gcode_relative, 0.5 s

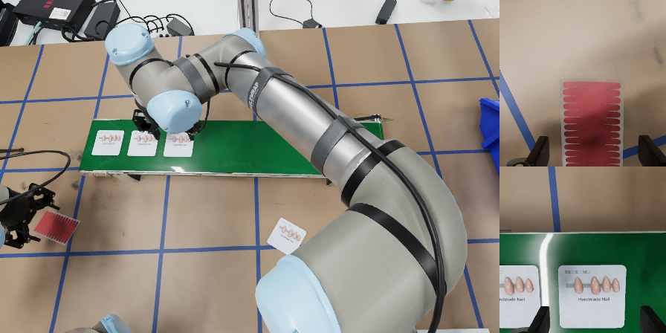R 574 193 111, 0 0 -100, -7 -100 0, 83. L 383 525 41, 0 -1 -100, 93 -37 0, 79. Camera 173 -22 811, 41 4 -91, -2 -100 -5

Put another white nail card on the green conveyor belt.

T1 G91 G1 X-13.9 Y-19.2 Z-1.4 A0.0 B0.0 C-2.4 S82.7
T2 G91 G1 X0.3 Y0.4 Z0.6 A0.0 B0.0 C0.0 S79.0
